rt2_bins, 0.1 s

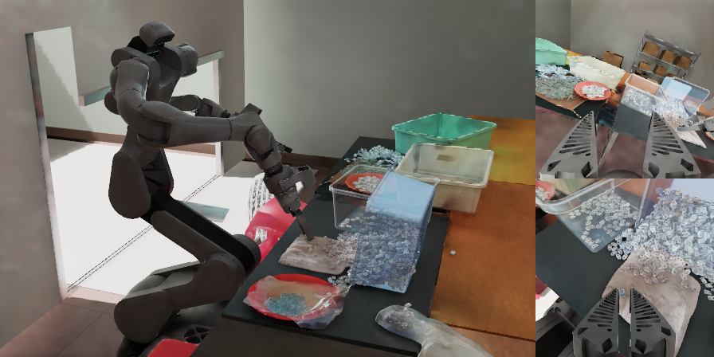R 555 -120 38, 37 24 -90, 55 -83 0, 25. L 359 247 179, 94 -3 -35, 10 -94 33, 119. Camera 1012 -1729 827, -32 88 -34, 94 34 0

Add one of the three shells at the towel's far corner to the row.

0 130 129 134 128 128 124 194 128 128 128 128 128 128 3
